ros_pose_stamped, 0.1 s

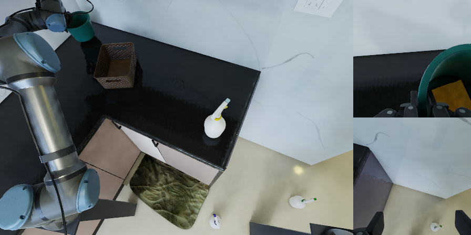R 379 -553 436, 47 -1 -88, 0 -100 1, 88. L 880 804 119, 30 40 -86, 90 -41 13, 14. Camera 62 -2 771, 44 13 -89, 14 -99 -7
right_pose: {position: {x: 0.3787, y: -0.5532, z: 0.4365}, orientation: {x: 0.970, y: -0.001, z: 0.242, w: 0.004}}
right_gripper: {position: 0.0876}
left_pose: {position: {x: 0.8799, y: 0.8040, z: 0.1186}, orientation: {x: -0.804, y: -0.535, z: -0.246, w: 0.086}}
left_gripper: {position: 0.0141}

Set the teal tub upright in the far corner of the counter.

left_pose: {position: {x: 0.9022, y: 0.7983, z: 0.1063}, orientation: {x: -0.817, y: -0.512, z: -0.250, w: 0.083}}
left_gripper: {position: 0.0005}
